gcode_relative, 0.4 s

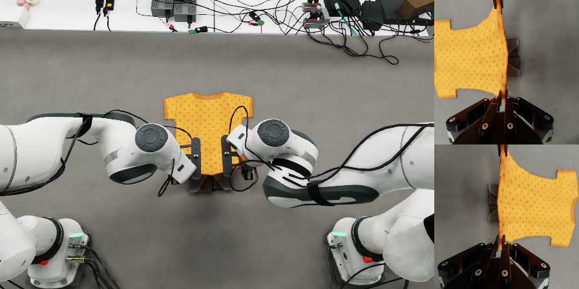R 238 -110 146, 10 9 -99, 99 7 11, 11. L 223 109 142, 9 -7 -99, -100 -4 -9, 12. Camera -49 4 1023, 39 -3 -92, -1 -100 3

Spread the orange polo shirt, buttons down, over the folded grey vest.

T1 G91 G1 X-25.7 Y-0.1 Z-38.2 A-0.2 B3.8 C-0.2 S0.2
T2 G91 G1 X-24.8 Y-2.6 Z-37.8 A-0.3 B3.4 C0.2 S0.4
